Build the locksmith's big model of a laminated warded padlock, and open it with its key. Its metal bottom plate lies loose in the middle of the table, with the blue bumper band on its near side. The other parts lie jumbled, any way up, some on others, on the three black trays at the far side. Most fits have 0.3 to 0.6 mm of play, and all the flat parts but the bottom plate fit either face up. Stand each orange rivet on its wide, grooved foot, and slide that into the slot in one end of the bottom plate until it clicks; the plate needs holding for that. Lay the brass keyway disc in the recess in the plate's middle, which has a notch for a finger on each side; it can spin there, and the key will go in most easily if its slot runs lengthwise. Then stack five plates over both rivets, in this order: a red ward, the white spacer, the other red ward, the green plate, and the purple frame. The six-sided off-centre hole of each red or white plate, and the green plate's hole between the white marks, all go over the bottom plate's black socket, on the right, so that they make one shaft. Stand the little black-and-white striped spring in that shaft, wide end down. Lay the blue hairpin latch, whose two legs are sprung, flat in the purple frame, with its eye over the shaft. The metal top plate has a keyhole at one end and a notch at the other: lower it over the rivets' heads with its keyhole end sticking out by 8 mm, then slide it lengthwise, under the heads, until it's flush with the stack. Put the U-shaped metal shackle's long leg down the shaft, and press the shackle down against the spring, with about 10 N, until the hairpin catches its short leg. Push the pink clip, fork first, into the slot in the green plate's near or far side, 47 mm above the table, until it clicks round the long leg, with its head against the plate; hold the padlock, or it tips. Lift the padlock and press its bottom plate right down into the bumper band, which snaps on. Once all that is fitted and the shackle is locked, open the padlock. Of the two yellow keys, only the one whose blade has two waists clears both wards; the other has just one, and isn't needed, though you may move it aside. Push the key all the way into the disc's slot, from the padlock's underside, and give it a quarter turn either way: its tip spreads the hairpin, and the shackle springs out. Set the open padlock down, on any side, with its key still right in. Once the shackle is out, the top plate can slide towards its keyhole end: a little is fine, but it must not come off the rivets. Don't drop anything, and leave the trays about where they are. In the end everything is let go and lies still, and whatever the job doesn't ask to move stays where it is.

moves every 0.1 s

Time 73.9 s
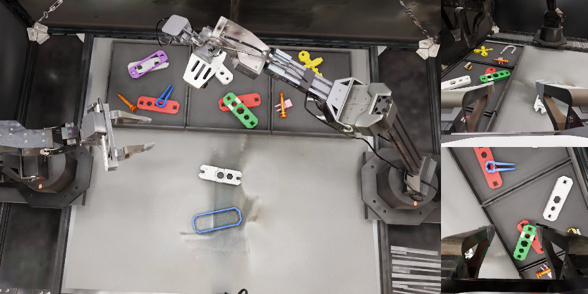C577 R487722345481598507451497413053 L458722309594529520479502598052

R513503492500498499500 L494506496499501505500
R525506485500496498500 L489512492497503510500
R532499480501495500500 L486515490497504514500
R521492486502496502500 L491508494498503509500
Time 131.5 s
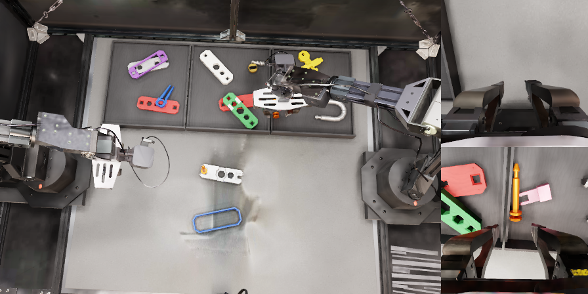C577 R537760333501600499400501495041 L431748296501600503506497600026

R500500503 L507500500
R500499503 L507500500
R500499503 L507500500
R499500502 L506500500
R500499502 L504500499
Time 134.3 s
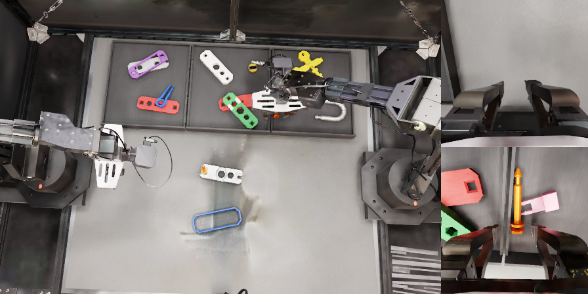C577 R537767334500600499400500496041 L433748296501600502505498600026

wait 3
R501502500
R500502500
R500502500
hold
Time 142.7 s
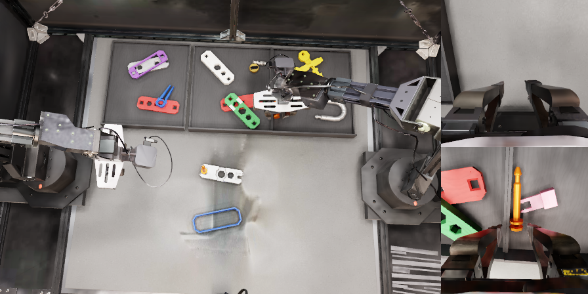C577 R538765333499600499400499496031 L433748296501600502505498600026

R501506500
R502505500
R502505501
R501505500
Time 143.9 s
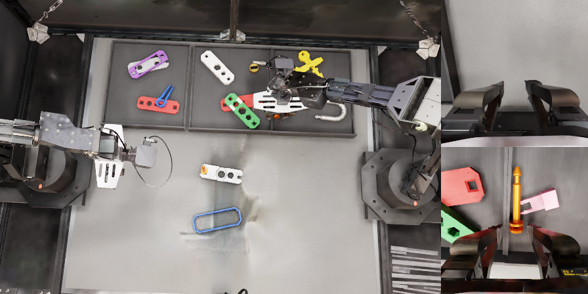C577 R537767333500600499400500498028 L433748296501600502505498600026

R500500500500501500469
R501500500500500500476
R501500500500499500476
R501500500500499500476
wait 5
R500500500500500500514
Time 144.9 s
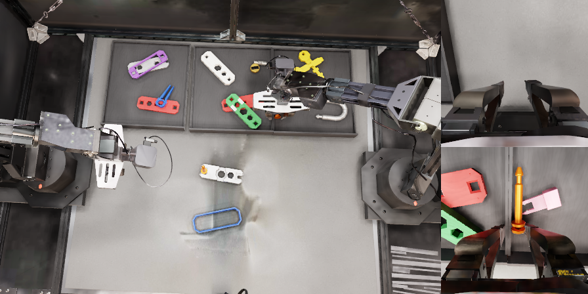C577 R538767333500600499400500499025 L433748296501600502505498600026

R500500500500499500506
hold
R497498500
hold
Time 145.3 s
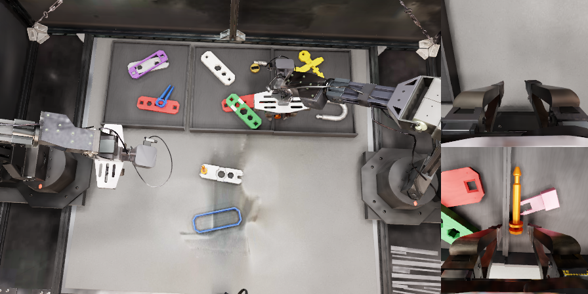C577 R538767333500600498400500498032 L433748296501600502505498600026

R498499501
R499499501
R498499500
hold
R498499500
R498499501
R498499501
R499499500
R498499501
R499499500
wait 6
R500485500
R500472500
R499474501
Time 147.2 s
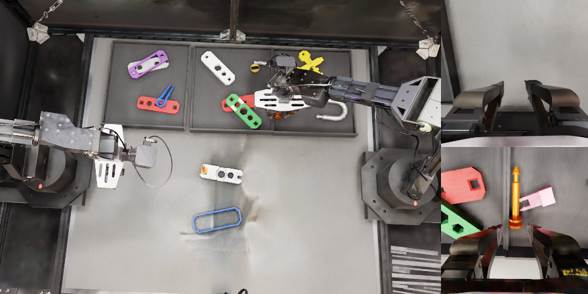C577 R538763333501600498400501498031 L433748296501600502505498600026

R499484501
R499494500
R498496500
R498496500
R498496500
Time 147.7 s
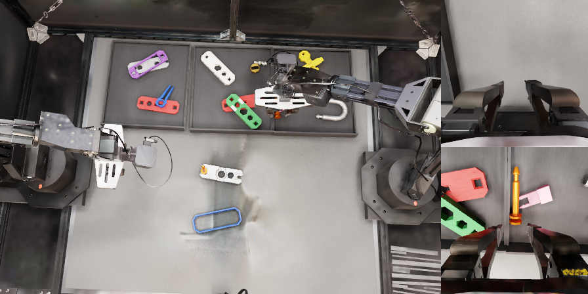C577 R538761333501600498400501498031 L433748296501600502505498600026

R499496500
R499498499
hold
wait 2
R501500499501500507500
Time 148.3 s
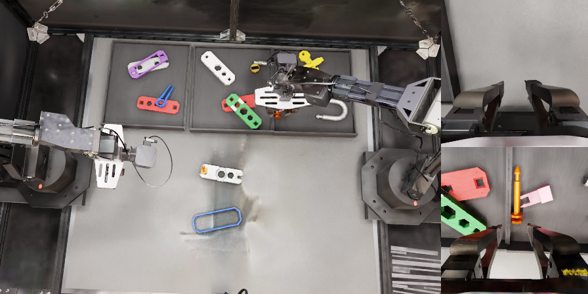C577 R538760333499600499400499498031 L433748296501600502505498600026

R501500500501499516500
R503502500501498520500
R505504502501499521500
R505504501501501514500
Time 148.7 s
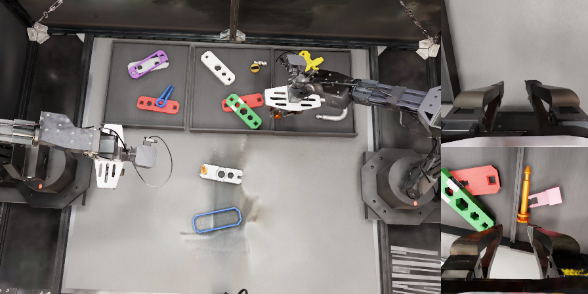C577 R537759333476597501403476495031 L433748296501600502505498600026

R505504501500502506500
R504504500
R504505500
R505505500
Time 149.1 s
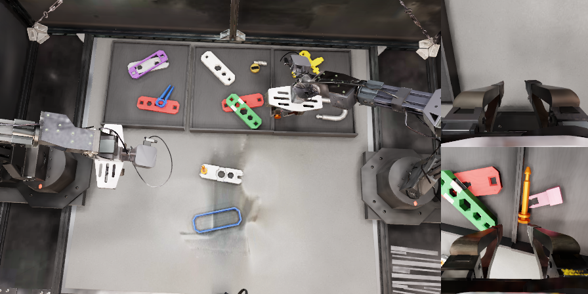C577 R537759333472596502404472496031 L433748296501600502505498600026

R505505500
R504504501
R502503501
R501502500
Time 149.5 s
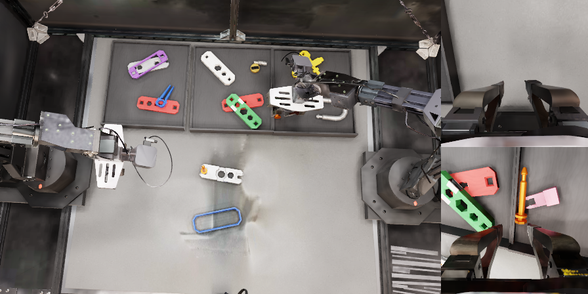C577 R538760333473596502404473496031 L433748296501600502505498600026

R501502500
hold
R500502499
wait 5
R500506500
R500510500
R500510500
R500509500
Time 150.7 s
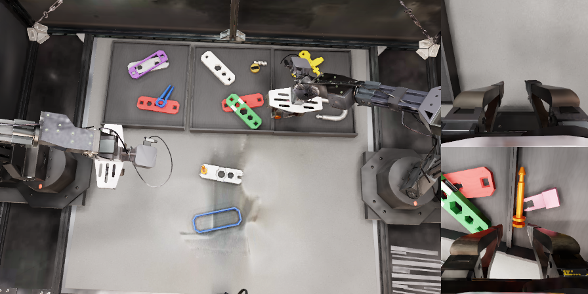C577 R538763333473596502404473496031 L433748296501600502505498600026

R501509500
R501509499
R501506500
R500505500
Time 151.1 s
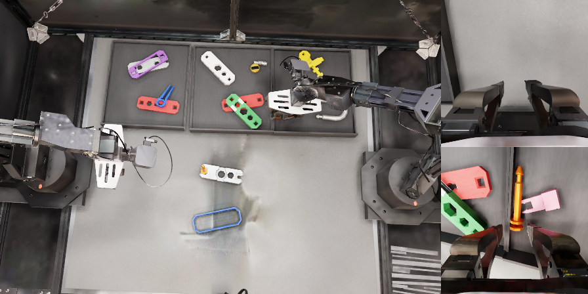C577 R538766333473596502404473496031 L433748296501600502505498600026

R500505501
R500504501
R501504500
R501503501
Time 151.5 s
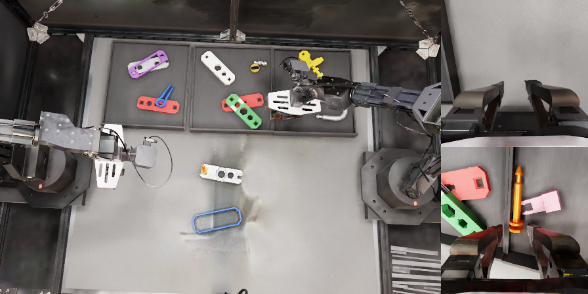C577 R538766333473596502404473496031 L433748296501600502505498600026

R501503500
R500502501
R501502500
R502503500
R501502501
R501502501
R502503500
R501502500
R501502500
R501502500
R501503500
R501502500
R501501500500499499469
R501500500500499500469
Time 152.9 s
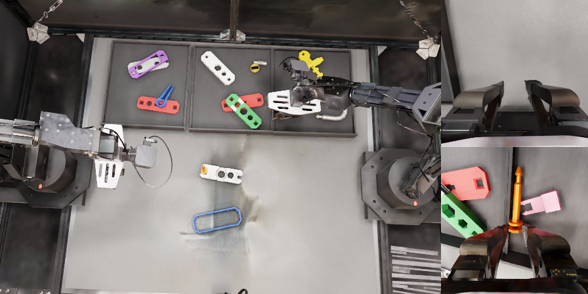C577 R538766333473596502404473496017 L433748296501600502505498600026

R501500500500500500483
R501500500500500500485
R501500500500500500485
R501500500500500500485
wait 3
R501481502500500498490
R502462503500499496490
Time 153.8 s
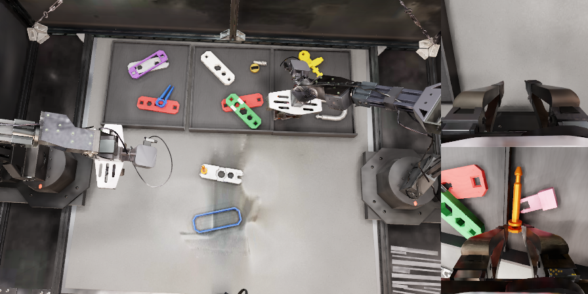C577 R539764333475597500403475496016 L433748296501600502505498600026

R502457517500499493490
R503463529500499491490
R504474531500500491490
R507489535499500490490
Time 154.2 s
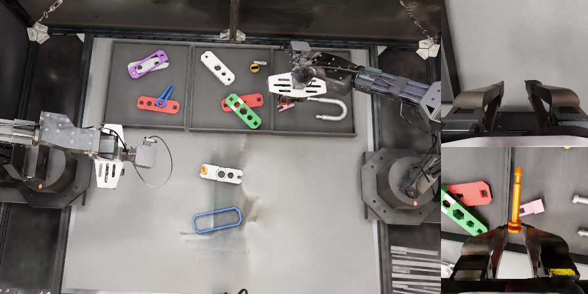C577 R541754340486599498401486495016 L433748296501600502505498600026

R507500536499500490490
R506503535499500491490
R504509525500500493490
R501513514501499496490
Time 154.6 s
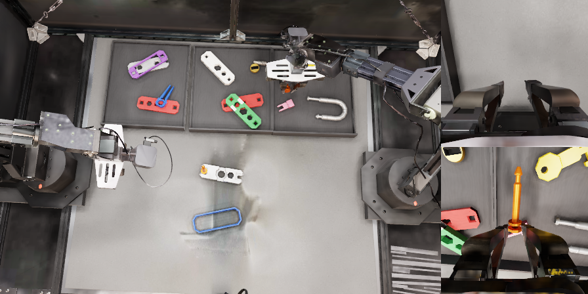C577 R545758349497600495400497496016 L433748296501600502505498600026

R499514509501500498490
R497511507
R497509506501500499490
R498506506
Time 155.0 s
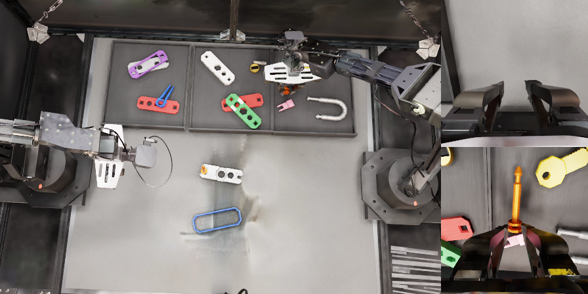C577 R545764350500600495400500495016 L433748296501600502505498600026

R497504507
R497500507
R497501506
R497502505
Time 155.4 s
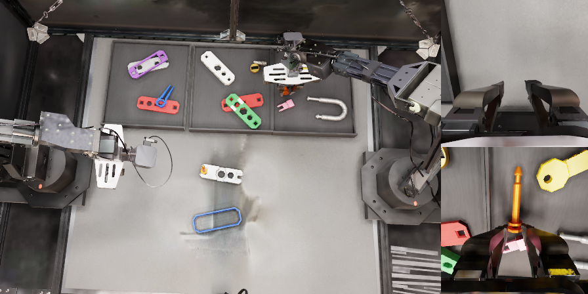C577 R545766351500600495400500495016 L433748296501600502505498600026

R497500504
R498501504
R499502503
R499501503
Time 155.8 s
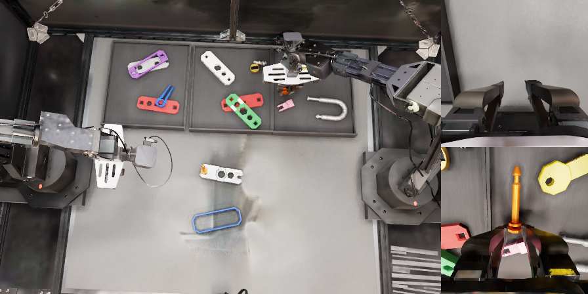C577 R545767351500600495400500495016 L433748296501600502505498600026

R499500503
R499499502
R500499502
R499499502
R499498503
hold
R499499502
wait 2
R500499502
hold
R500499501500500500515
R500499501500500500515
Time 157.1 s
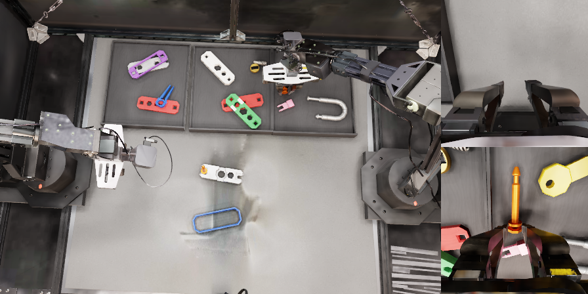C577 R544767352500600496400500495023 L433748296501600502505498600026

R500499501500500500512
hold
R499499498
hold
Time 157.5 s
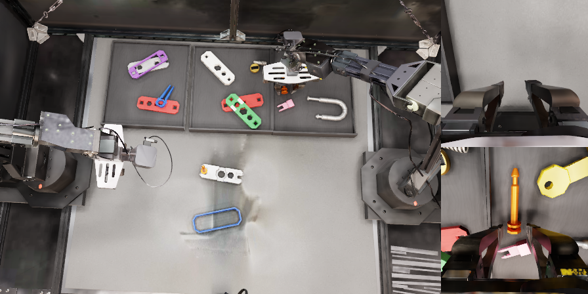C577 R545767352500600496400500495029 L433748296501600502505498600026

hold
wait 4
R499486500497500500500
R500473499494501499500
R500471502488501499500
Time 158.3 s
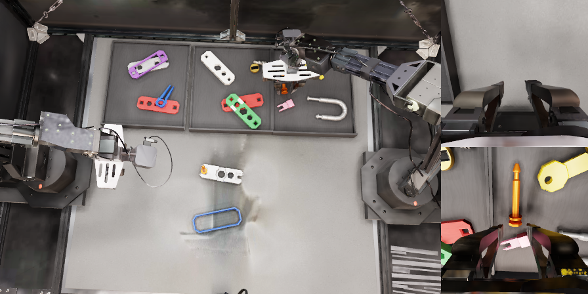C577 R544762351501599490400501495029 L433748296501600502505498600026

R500472507485502500500
R500483512483503500500
R500493513483503499500
R500499510487502499500
